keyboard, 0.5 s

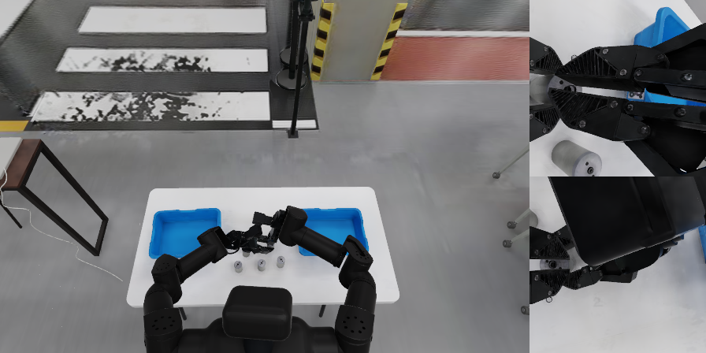R 42 1367 583, -26 96 4, 15 0 99, 11. L 47 1425 582, 75 64 15, 20 0 -98, 35. Camera 1458, 1 83 56, 100 -1 0

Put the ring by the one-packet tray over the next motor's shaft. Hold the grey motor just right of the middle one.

R> d1 f7 w1 x6 L> x7
